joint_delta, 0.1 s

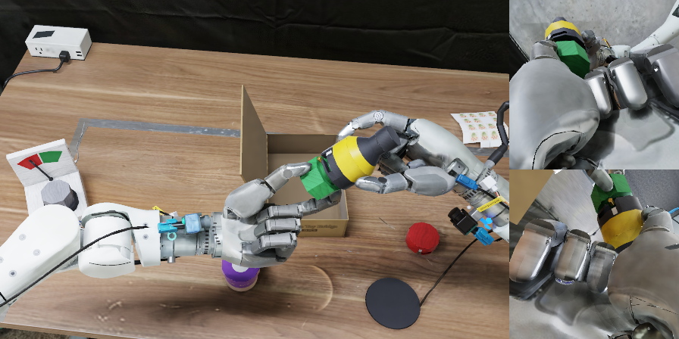R joints -45 -52 -30 -100 37 36 27, 437 -39 332, -34 93 -12, -91 -35 -20, 53, tips -47 -134 234, -45 -200 235, -13 -144 130, 6 -146 130, 25 -150 123. L joints 45 58 31 -111 -130 44 -7, 423 5 306, 15 -70 70, -10 -71 -69, 48, tips -40 135 237, -40 193 237, -12 143 138, 9 144 134, 28 149 125. Camera 25 52 849, 60 6 -80, 9 -100 0

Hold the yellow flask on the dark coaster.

R500500500500500500500457t500500500i500501500 L497496501493493495510452t500500500i500499500r500500500
